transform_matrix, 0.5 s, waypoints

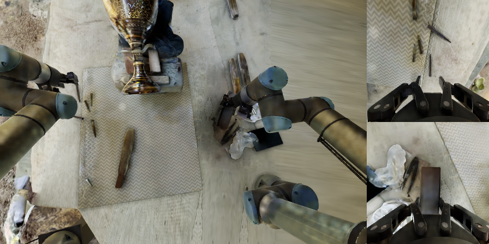R 421 -348 85, -1 11 -99, 56 82 9, 57. L 687 346 71, 20 -7 -98, -4 100 -8, 56. Camera 267 -7 820, 18 -15 -97, -22 -97 11
right matrix: -0.826 0.564 -0.006 0.421 0.560 0.821 0.108 -0.348 0.066 0.086 -0.994 0.085; gripper: 0.057
left matrix: -0.978 -0.040 0.204 0.687 -0.056 0.996 -0.072 0.346 -0.200 -0.082 -0.976 0.071; gripper: 0.056

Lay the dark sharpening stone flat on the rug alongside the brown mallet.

right matrix: -0.893 0.447 -0.052 0.370 0.447 0.894 0.023 -0.157 0.057 -0.003 -0.998 0.086; gripper: 0.017
left matrix: -0.978 -0.041 0.204 0.687 -0.057 0.996 -0.073 0.346 -0.200 -0.083 -0.976 0.071
